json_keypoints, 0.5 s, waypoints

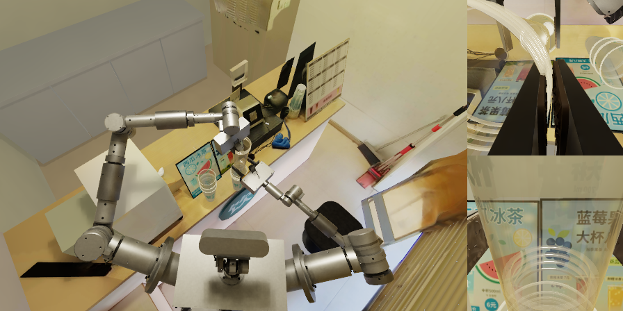R 479 -19 305, 66 75 0, 75 -66 -1, 78. L 452 13 461, 8 -7 -99, -68 72 -10, 3. Camera -117 7 1362, 51 1 -86, 5 -100 2
{"right": {"points": [400.2, -109.3, 304.6, 442.7, 13.1, 305.3, 516.2, -51.6, 304.5]}, "left": {"points": [442.4, 21.2, 580.3, 443.7, 21.0, 459.8, 459.4, 4.4, 462.2]}}

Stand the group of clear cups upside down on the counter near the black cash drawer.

{"right": {"points": [402.1, -107.0, 304.5, 453.4, 7.8, 305.2, 509.7, -41.8, 304.7]}, "left": {"points": [441.9, 20.8, 580.1, 443.8, 20.4, 459.7, 458.5, 4.9, 461.9]}}
